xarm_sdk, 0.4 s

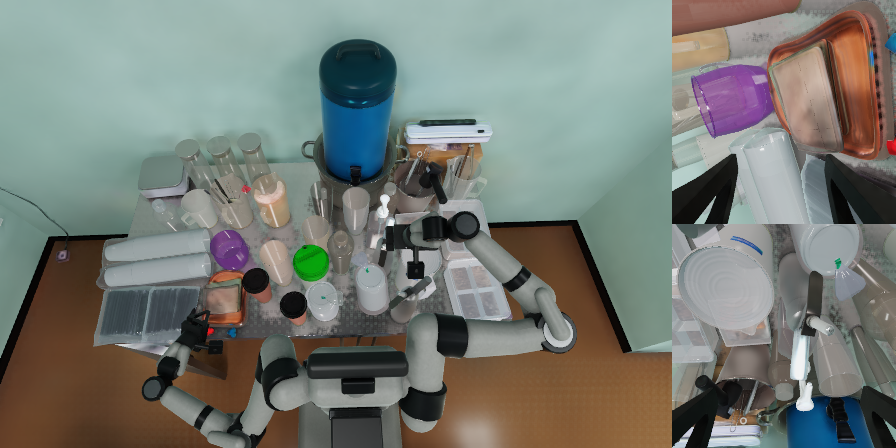R 362 -169 412, 31 1 -95, 1 100 2, 89. L 232 473 137, 78 -25 -57, -52 24 -82, 55. Camera -102 27 1353, 49 0 -87, -3 -100 -2
right.set_servo_cartesian([362.2, -169.0, 411.7, 178.9, 18.1, 179.0])
right.set_gripper_position(843)
left.set_servo_cartesian([232.3, 472.8, 136.9, -125.1, 3.4, -110.0])
left.set_gripper_position(517)

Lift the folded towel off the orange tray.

left.set_servo_cartesian([225.3, 476.8, 122.1, -125.1, 1.3, -108.6])
left.set_gripper_position(527)
